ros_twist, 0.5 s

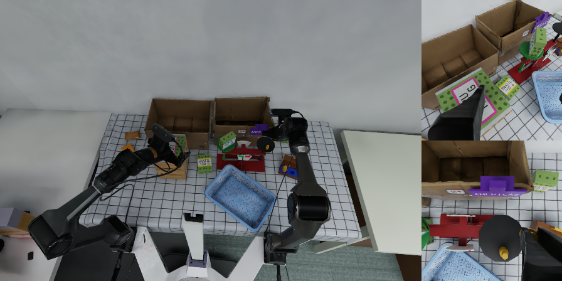R 397 -286 240, 43 1 -90, 6 -100 2, 12. L 277 105 295, 65 -45 -61, -57 -82 0, 96. Camera -155 -40 1026, 54 3 -84, 7 -100 2

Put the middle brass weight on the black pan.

right_twist: {linear: {x: 0.002, y: 0.006, z: -0.038}, angular: {x: 0.00, y: 0.00, z: 0.02}}
right_gripper: {position: 0.005}
left_twist: {linear: {x: 0.000, y: 0.000, z: 0.000}, angular: {x: 0.00, y: 0.00, z: 0.00}}
left_gripper: {position: 0.096}
